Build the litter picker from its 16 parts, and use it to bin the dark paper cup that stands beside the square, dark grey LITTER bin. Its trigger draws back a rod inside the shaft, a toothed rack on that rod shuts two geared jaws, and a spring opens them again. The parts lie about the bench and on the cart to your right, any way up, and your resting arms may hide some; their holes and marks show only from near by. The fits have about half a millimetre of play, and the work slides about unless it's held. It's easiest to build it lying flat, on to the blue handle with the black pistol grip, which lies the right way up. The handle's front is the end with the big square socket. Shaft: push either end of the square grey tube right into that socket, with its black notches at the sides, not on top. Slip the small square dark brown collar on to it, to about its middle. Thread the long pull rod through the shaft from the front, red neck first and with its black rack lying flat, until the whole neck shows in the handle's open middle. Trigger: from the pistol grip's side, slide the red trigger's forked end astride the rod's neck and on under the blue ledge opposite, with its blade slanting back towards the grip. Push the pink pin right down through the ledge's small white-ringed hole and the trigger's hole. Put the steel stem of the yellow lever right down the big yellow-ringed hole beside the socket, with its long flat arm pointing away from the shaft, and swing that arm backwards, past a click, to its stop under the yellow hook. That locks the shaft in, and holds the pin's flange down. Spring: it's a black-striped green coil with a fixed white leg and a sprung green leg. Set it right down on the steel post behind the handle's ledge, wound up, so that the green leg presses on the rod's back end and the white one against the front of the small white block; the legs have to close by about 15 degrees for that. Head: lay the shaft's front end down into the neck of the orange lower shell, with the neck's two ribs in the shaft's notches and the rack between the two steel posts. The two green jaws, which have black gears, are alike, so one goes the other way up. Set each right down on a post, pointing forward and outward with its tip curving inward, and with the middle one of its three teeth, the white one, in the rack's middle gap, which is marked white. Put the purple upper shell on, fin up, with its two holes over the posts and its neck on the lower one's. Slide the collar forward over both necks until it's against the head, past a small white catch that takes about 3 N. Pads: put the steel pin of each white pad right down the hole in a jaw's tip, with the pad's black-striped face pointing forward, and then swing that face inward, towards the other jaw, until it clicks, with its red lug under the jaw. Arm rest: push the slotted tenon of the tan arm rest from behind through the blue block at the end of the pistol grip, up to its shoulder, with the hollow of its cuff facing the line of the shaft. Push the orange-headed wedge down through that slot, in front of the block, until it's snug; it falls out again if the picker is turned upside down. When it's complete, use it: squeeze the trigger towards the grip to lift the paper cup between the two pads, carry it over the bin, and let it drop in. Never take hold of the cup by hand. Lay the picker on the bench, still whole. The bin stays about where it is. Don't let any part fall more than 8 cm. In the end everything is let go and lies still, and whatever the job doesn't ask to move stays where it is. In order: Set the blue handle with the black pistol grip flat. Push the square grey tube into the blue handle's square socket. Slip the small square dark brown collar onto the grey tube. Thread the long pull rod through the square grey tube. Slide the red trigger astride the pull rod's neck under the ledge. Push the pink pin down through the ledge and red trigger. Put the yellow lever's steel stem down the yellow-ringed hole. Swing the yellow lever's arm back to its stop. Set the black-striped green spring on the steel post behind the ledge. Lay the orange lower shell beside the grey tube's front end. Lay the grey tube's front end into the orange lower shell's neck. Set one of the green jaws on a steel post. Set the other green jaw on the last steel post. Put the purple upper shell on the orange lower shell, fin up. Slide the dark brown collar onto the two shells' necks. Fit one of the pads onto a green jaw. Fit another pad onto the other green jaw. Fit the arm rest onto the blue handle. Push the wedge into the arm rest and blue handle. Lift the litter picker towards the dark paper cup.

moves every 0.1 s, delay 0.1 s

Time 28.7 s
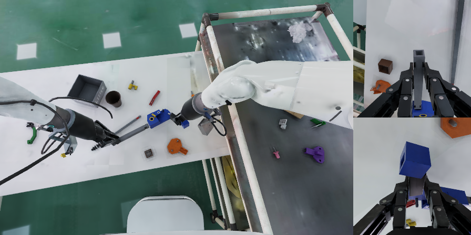C572 R508684310470595510437488423022e579556279 L448682284538592495451525583016e390557249

L501501502
L502500502
L504500503
L506500504
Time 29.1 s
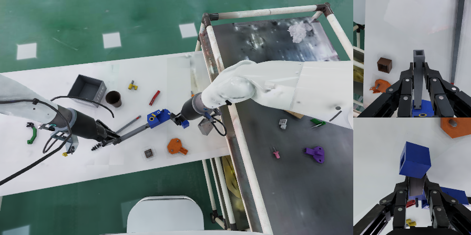C572 R508684310470595510437488423022e579556279 L449682285538592495451525583016e391557250

L505500503
L505500503
L506500504
L506500504
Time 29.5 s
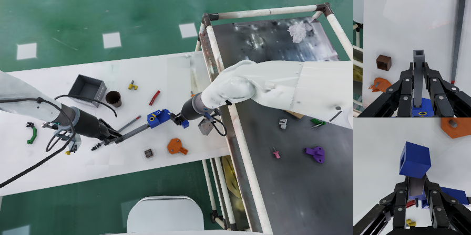C572 R508684310471595510437488423022e579556279 L451682286538592495451525583016e392558251

L506500504
L506500504
L506500503
L505500503
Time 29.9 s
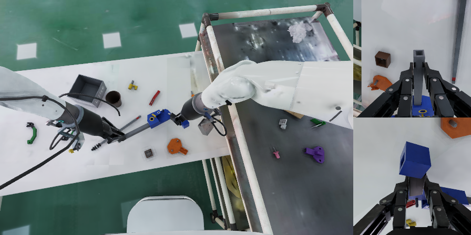C572 R508684310471595510437488423022e579556279 L454682288538592495451525583016e394559253

L506500504
L506500504
L506500504
L506500503
